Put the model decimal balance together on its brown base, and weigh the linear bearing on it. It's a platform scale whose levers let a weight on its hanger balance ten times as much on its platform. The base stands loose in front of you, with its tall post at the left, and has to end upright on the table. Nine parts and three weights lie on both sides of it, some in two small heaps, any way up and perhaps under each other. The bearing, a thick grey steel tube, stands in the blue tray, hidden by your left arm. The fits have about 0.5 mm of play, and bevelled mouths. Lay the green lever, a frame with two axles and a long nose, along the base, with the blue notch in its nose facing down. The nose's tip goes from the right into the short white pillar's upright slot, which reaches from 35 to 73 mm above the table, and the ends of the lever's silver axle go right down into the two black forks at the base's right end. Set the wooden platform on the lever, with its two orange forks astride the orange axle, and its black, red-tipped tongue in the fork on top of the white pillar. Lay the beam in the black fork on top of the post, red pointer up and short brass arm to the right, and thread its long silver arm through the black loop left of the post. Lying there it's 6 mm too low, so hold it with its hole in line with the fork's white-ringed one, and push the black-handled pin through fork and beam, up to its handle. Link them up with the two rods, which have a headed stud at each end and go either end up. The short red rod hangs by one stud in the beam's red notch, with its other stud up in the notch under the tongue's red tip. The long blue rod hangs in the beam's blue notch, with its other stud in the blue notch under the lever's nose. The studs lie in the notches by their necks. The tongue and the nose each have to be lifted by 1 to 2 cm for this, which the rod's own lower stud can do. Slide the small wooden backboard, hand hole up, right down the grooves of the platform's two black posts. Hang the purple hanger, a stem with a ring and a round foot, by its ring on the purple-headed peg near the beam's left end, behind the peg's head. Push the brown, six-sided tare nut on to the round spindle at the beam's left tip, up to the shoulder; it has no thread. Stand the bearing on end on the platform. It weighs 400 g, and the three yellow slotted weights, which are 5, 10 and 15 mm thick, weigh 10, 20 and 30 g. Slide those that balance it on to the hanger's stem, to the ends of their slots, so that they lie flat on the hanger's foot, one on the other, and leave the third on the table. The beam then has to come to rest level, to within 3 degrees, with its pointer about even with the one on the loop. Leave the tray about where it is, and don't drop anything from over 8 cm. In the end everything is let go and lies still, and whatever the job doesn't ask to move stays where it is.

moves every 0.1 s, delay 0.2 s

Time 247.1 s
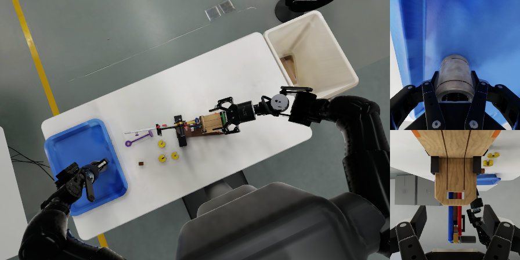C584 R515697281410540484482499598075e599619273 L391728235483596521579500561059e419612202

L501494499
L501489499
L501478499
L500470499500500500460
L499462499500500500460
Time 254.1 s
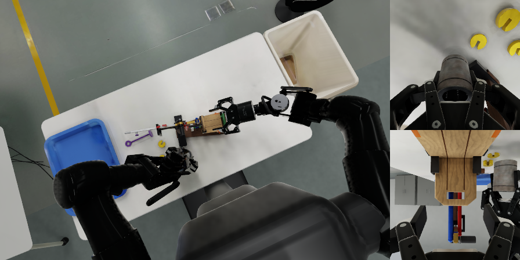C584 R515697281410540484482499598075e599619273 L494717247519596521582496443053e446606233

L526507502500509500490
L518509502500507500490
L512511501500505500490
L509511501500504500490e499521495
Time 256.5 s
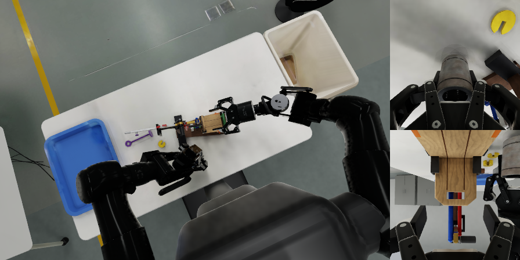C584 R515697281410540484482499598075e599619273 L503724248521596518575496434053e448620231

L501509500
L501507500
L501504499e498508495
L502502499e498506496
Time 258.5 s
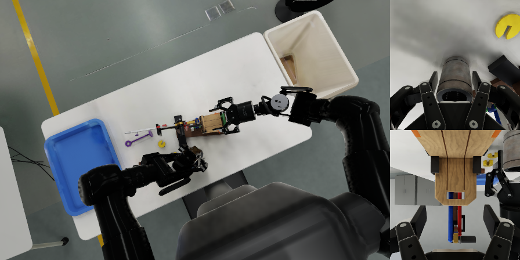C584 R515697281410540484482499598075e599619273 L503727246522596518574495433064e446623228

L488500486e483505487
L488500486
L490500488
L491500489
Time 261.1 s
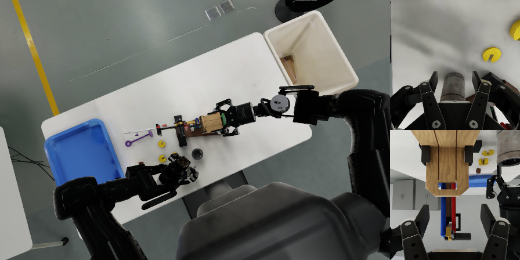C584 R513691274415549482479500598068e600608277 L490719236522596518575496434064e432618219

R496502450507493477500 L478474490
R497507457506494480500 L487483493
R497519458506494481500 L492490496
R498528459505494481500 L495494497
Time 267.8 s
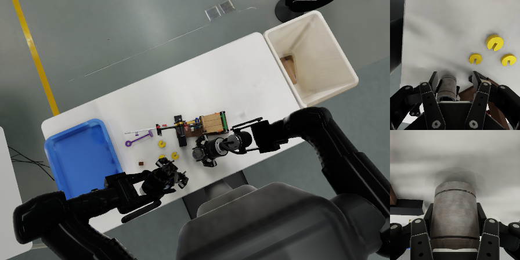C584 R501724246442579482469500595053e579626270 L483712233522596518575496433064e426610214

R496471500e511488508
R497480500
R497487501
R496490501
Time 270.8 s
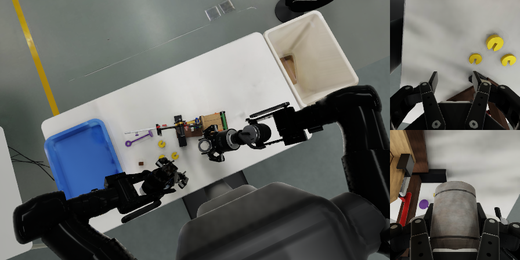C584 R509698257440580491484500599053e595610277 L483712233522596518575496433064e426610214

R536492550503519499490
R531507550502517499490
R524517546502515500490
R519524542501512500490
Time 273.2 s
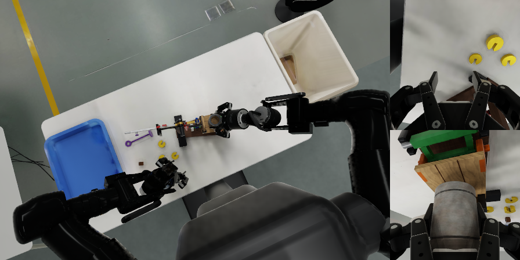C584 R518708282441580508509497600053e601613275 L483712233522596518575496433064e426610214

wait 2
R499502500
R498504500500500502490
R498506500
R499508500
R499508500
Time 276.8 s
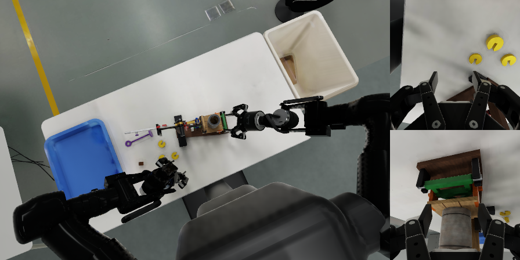C584 R535712281440580509509496600062e612611272 L483712233522596518575496433064e426610214

R514499498
R512500498
R511500498
R510500498
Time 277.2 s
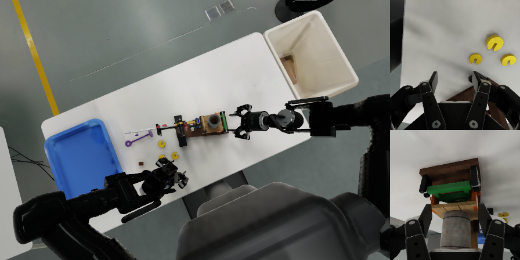C584 R538712281440580509509496600062e614610272 L483712233522596518575496433064e426610214

R508500498
R506499498
R504499498
R502499499
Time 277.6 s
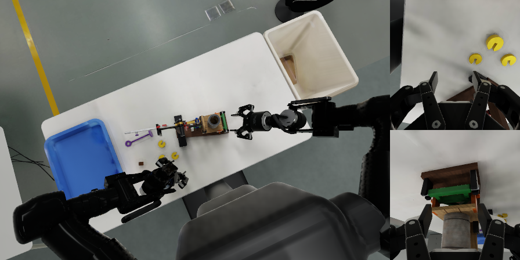C584 R540712281440580509509496600062e615610271 L483712233522596518575496433064e426610214

R502500499
hold
hold
hold
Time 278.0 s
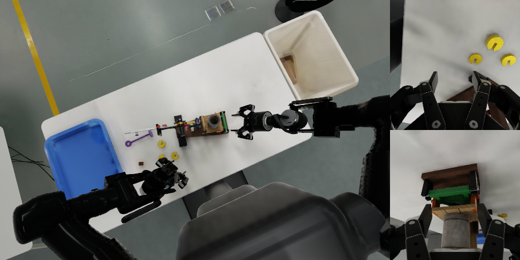C584 R541712281440579508509496600062e615609271 L483712233522596518575496433064e426610214

hold
hold
hold
hold
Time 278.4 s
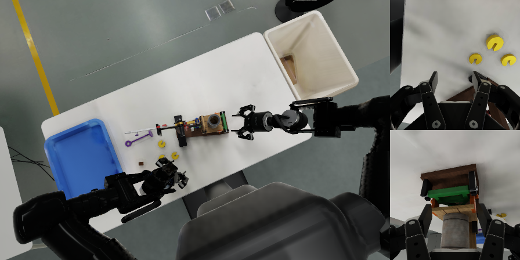C584 R541712280439579508509497600062e616609271 L483712233522596518575496433064e426610214

L487501507502502501460
L473503514503505503460
L464504519504507504472
L455505524505509505491
L449506526506510505500
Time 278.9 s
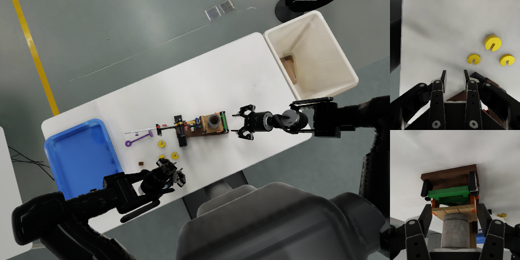C584 R541712281440579508509497600062e616609271 L480712235521596519573497432026e425608214

L449506526506510505500
L446506527506511505500
L444506528506512506500
L445506527506511506500
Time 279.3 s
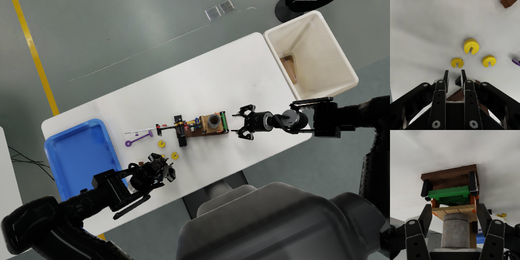C584 R541712281440579508509497600062e616609271 L470714240520596521568503427025e424605212

L443506528506512506500
L442506529506512506500
L444505528506512506500
L443505528506512506500
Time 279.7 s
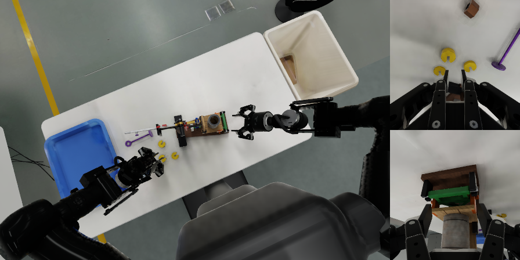C584 R541712281440579508509497600062e616609271 L458715246518595524561509421025e423603211

L444505528506512506500
L446505526506511506500
L456504521505509505500
L461503518504508504500
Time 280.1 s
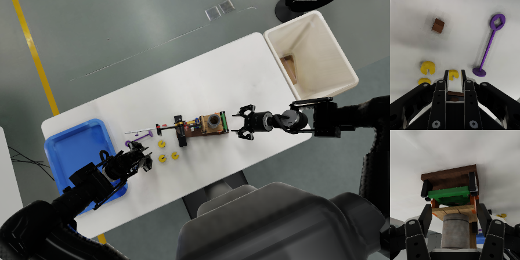C584 R541712281440579508509497600062e616609271 L444717253516595528553516417025e423602211

L467504515503507504500
L471504513503507503500
L475503512502506503500
L478503510502505502500
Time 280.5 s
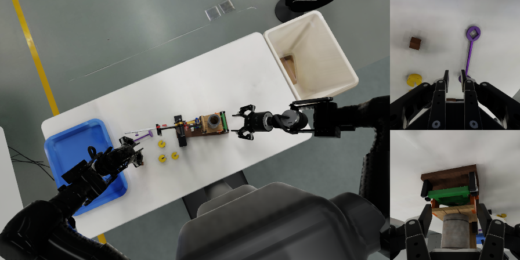C584 R541712281440579508509497600062e616609271 L436718257514594530548520414025e423603211

L482502509502504502500
L485502507501504502500
L487502506501503502500
L489502505501503501500
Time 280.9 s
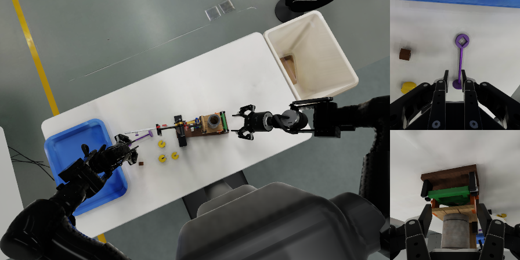C584 R541712281440579508509497600062e616609271 L432718259514594531545522413025e423604212

L490502505
L491502505
L493501504
L495501502
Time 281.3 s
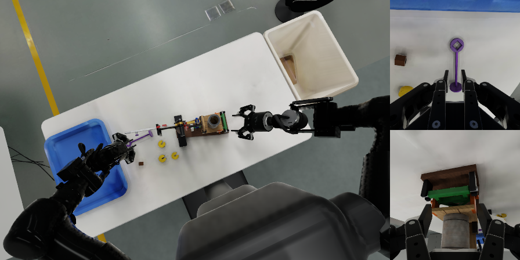C584 R541712281440579508509497600062e616609271 L430718260514594531543523413025e423604212

L497501501
hold
hold
hold
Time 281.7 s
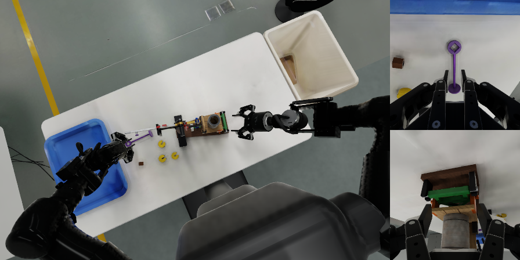C584 R541712281440579508509497600062e616609271 L429718260514594531543523412025e423605212

hold
L507507504
L513513508
L518517510
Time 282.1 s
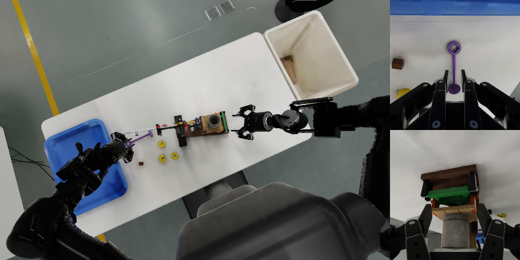C584 R541712281440579508509497600062e616609271 L429719260514594531542523412025e424606213

L516514510
L512516509
L508516508
L505516507
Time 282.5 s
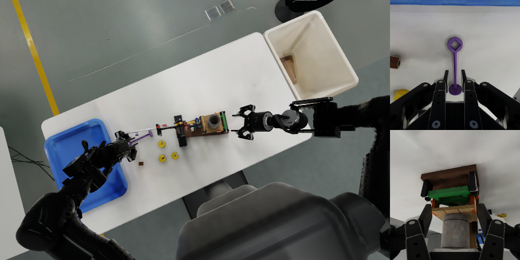C584 R541712281440579508509497600062e616609271 L432722262514594531542523412025e425608214

L503515506
L503512505
L502511505
L502510504
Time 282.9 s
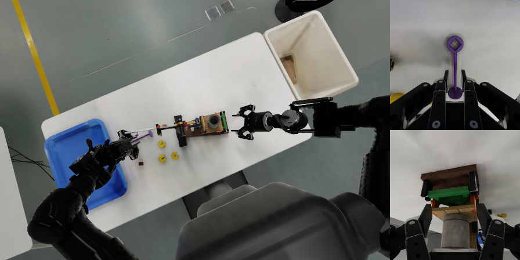C584 R541712281440579508509497600062e616609271 L433726263514594531542523412025e427612216

L502509504
L502507503
L502507503
L501507503
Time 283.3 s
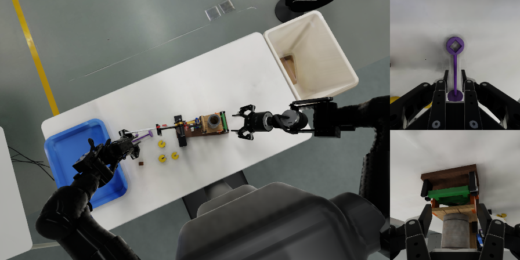C584 R541712281440579508509497600062e616609271 L433728264514594531542523412025e428614216

L501505503
L501504502
L501502502
L501501502
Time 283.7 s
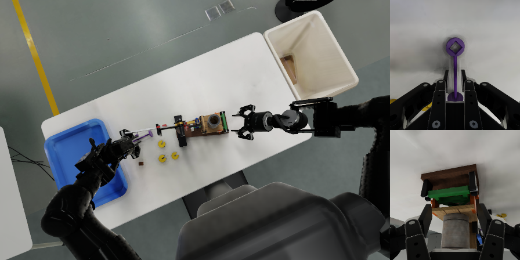C584 R541712281440579508509497600062e616609271 L433730264514594531542523412025e429616217

hold
hold
hold
hold
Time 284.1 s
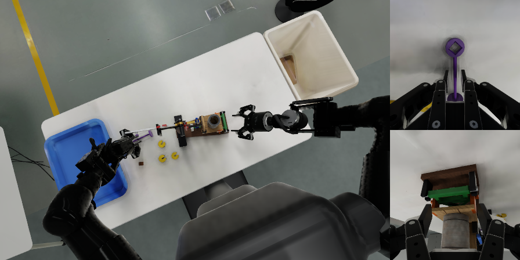C584 R541712281440579508509497600062e616609271 L433730265514594531542523412025e429616217

hold
L501500500500500501476
L500500499500501501476
L500500499500501501488
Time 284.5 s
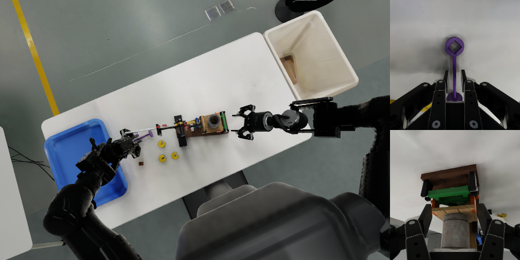C584 R541712281440579508509497600062e616609271 L433730265514594531542523412009e429616217

hold
hold
hold
L499494498
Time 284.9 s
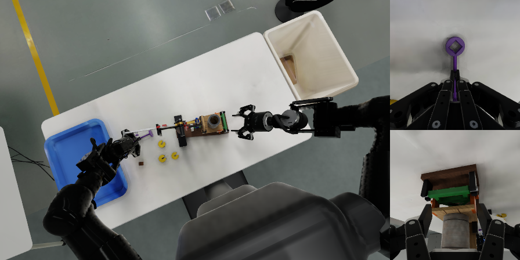C584 R541712281440579508509497600062e616609271 L434730265514594531542523412005e429616217

L499488497
L498478495
L498469494
L498463492
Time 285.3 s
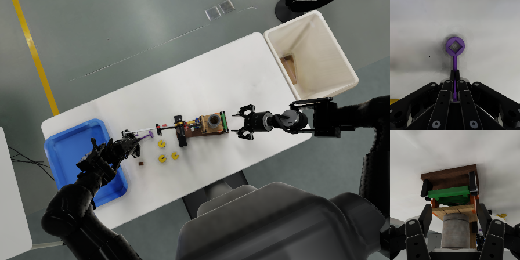C584 R541712281440579508509497600062e616609271 L434728264514594531541523412005e428613216

L498458491
L499466492
L499475495
L499484497
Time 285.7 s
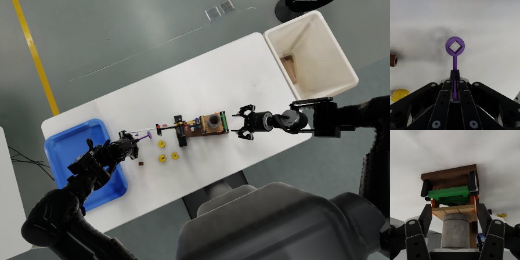C584 R541712281440579508509497600062e616609271 L433720262513594530541523412005e426607215

L499490499
L499493500
L499495500
L499497501
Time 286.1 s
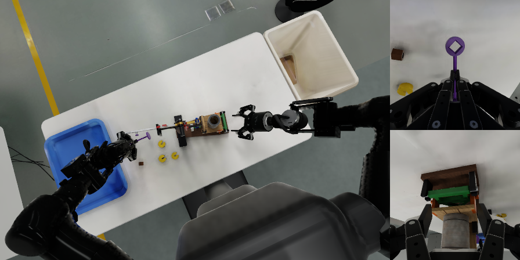C584 R541712281440579508509497600062e616609271 L434717261513594531541523412005e424603214

hold
hold
hold
hold
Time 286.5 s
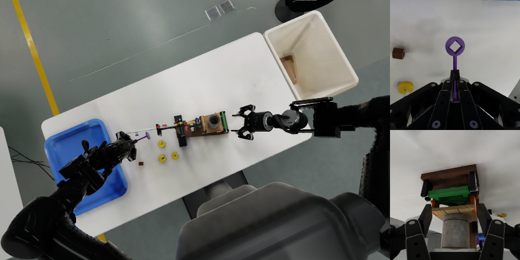C584 R541712281440579508509497600062e616609271 L433716261513594531541523412005e424602213

hold
L508501494498493496496
L516501488495488492496
L523501481493482488496
L528501475491478485496
L531501473490476483496
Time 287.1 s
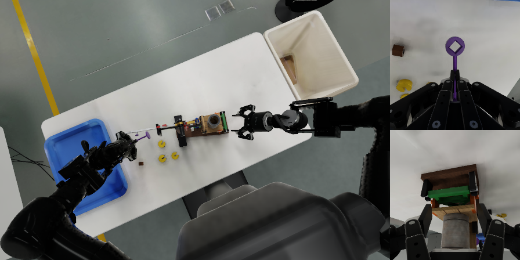C584 R541712281440579508509497600062e616609271 L435716260515594530547520414005e423603212

L533500471489475483496
L534500471488474482496
L535499471488474482496
L536498472487474481496
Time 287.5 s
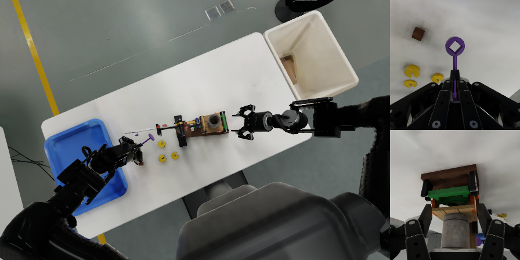C584 R541712281440579508509497600062e616609271 L442716254522594527566506425005e422603209

L537497472487474481496
L538496473486474481496
L539496473486474481496
L539495474486474481496
